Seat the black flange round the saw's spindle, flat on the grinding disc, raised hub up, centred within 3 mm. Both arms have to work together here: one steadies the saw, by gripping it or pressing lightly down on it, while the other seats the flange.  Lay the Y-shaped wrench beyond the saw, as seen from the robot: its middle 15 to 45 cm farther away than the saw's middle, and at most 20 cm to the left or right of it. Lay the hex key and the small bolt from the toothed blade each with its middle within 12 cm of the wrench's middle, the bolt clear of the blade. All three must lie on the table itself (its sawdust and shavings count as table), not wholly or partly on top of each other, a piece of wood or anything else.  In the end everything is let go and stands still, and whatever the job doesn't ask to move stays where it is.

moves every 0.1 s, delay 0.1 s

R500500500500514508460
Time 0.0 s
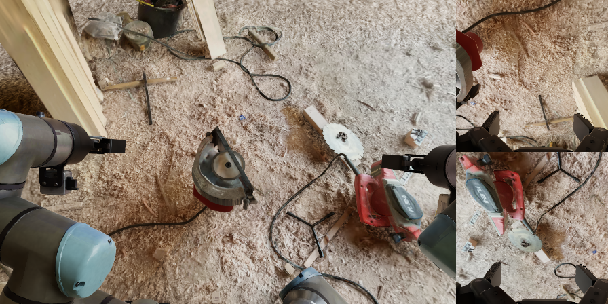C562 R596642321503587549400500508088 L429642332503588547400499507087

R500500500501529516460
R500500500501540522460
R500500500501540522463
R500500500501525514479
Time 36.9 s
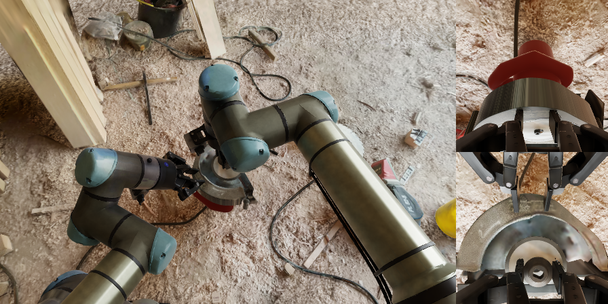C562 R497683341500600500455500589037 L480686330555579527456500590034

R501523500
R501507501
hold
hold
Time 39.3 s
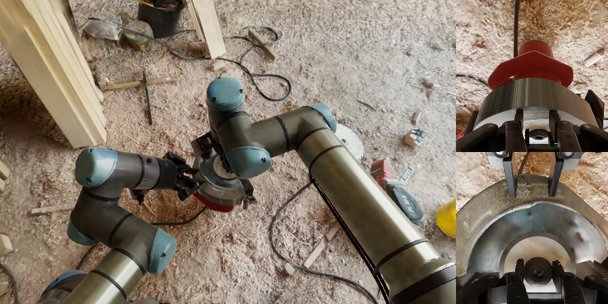C562 R499691342500600500455500589037 L480686330555579527456500590034

R500503500
R500503500
R500504500
R500504500
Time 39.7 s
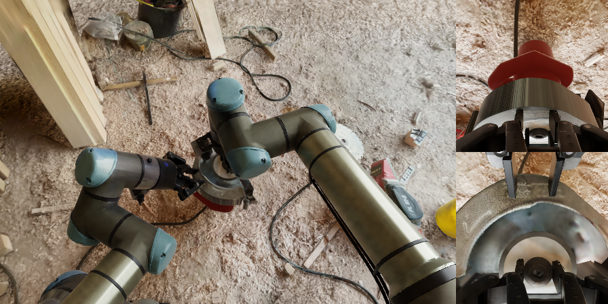C562 R499692342500600500455500589037 L480686330555579527456500590034

R500503500
R500500500
hold
R500499500
hold
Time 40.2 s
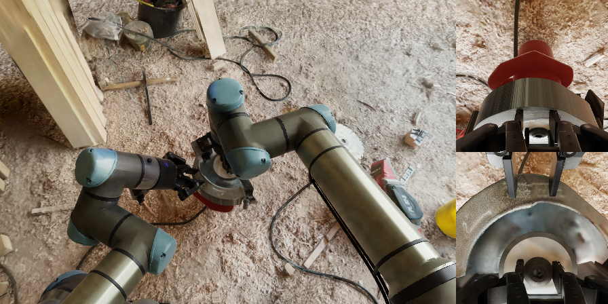C562 R499692342501600500455500589037 L480686330555579527456500590034

hold
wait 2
R500500500500500500514
R500500500500500500512
R500500500500500500512
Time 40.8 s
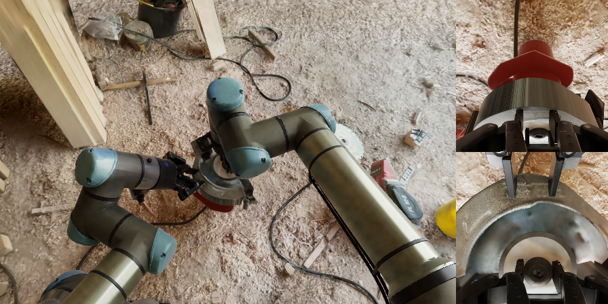C562 R499692342501600500455500589042 L480686330555579527456500590034

R500499500500500500507
R500493499
R499488499
R499487499
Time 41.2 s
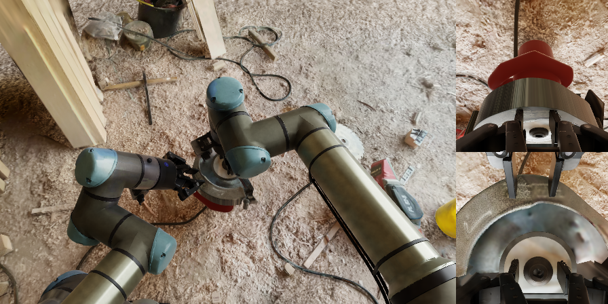C562 R499691342501600500455500589049 L480686330555579527456500590034

R498475499 L497489498
R498462499 L495476497
R498447499 L487457493
R499445500 L481448491
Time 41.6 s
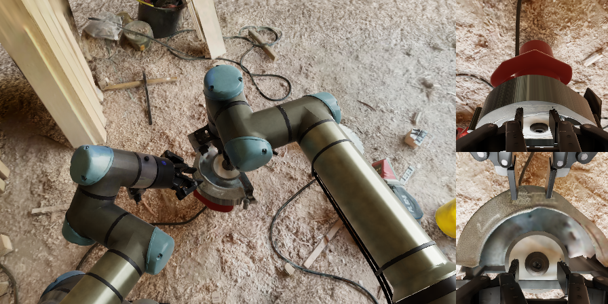C562 R499680342501600500455500589049 L478681329555579526456501590034

R500464500 L484463493
R500484500 L493483497
hold
hold
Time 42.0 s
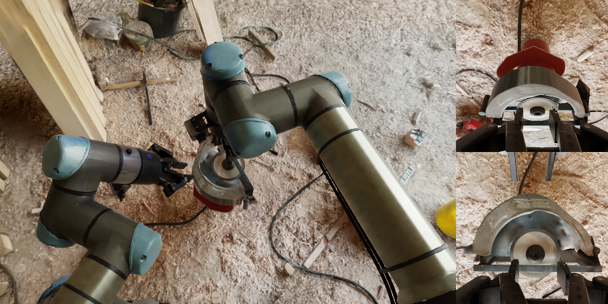C562 R499669342501600500455500589049 L474670327555579527456500590034

hold
hold
hold
hold
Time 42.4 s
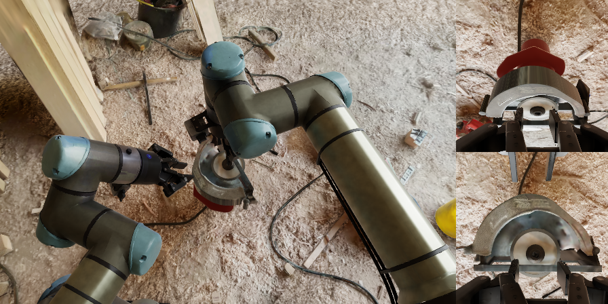C562 R499669342501600500455500589049 L474670327555579527456500590034

hold
hold
hold
hold
